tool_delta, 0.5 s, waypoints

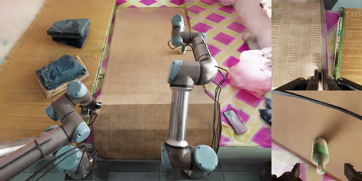R 380 907 1056, 38 87 32, -65 0 76, 88. L -266 878 434, 0 98 18, -100 -1 2, 9. Camera 1053, -1 84 54, 100 1 0

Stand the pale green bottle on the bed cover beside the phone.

R502501585500500500500 L500500500500500500491
